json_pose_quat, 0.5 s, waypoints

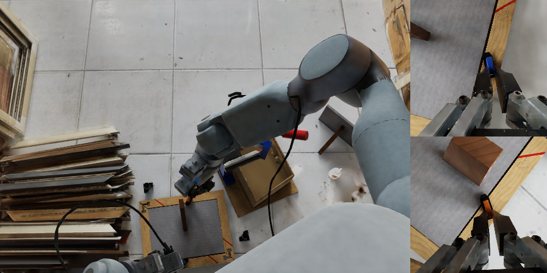R 361 -73 36, -11 33 -94, 95 31 0, 8. L 211 44 37, -6 -50 -86, -99 13 0, 8. Camera 105 27 1190, 32 -18 -93, -50 -87 0
{"right": {"position": [0.361, -0.073, 0.036], "rotation": [0.145, -0.580, -0.795, -0.104], "gripper": 0.008}, "left": {"position": [0.211, 0.044, 0.037], "rotation": [0.196, 0.638, -0.725, 0.172], "gripper": 0.008}}

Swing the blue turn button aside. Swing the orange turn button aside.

{"right": {"position": [0.358, -0.071, 0.037], "rotation": [0.127, -0.699, -0.693, -0.123], "gripper": 0.005}, "left": {"position": [0.214, 0.044, 0.036], "rotation": [0.213, 0.550, -0.794, 0.146], "gripper": 0.018}}
